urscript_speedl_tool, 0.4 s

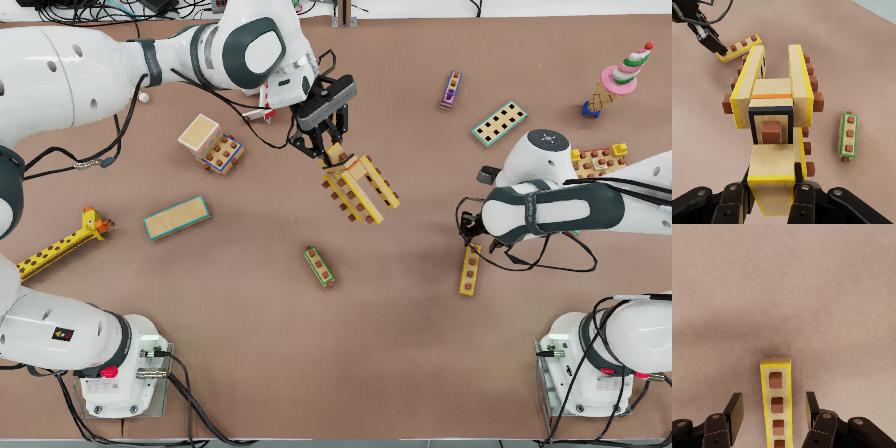R 331 979 311, -7 97 -24, 96 1 -28, 56. L -17 774 444, 34 87 -37, -75 0 -67, 32. Camera 1038, -1 94 35, 100 1 0

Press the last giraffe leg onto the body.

speedl(in_tool([0.001, 0.000, 0.053, -0.01, -0.01, -0.03]), a=5) # right
rq_move(97) # right
speedl(in_tool([0.000, 0.000, 0.000, 0.00, 0.00, 0.00]), a=5) # left
rq_move(254) # left
